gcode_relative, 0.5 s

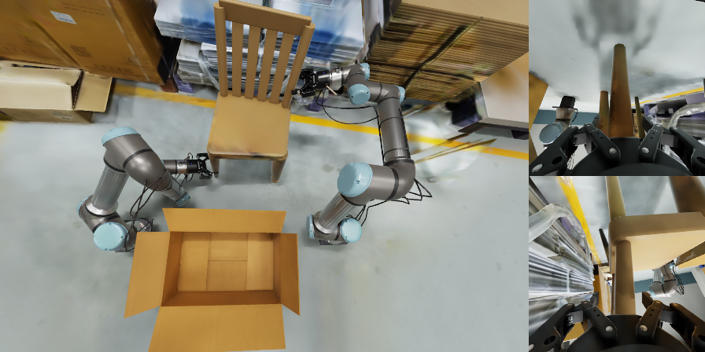R 648 -235 521, 2 94 -35, -98 8 16, 86. L 372 124 166, 16 -91 -37, 98 19 -4, 85. Camera 3 -4 1330, 25 -12 -96, -3 -99 11

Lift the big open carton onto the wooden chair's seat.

T1 G91 G1 X-2.4 Y-20.7 Z10.0 A0.0 B0.2 C0.0 S87.5
T2 G91 G1 X-4.6 Y24.2 Z14.0 A0.0 B0.0 C0.0 S87.6
